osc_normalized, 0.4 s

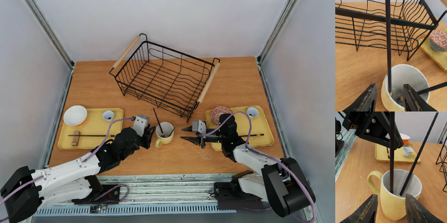R 208 -78 152, 16 97 -18, 98 -14 14, 31. L 237 61 161, 73 -53 -43, -49 -84 21, 29. Camera -130 -22 951, 49 1 -87, -2 -100 -2

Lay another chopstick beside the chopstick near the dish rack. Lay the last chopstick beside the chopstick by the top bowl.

[0.000, -0.001, -0.008, 0.000, 0.000, 0.000, 0.31, -0.002, 0.000, -0.005, 0.000, 0.000, 0.000, 0.34]
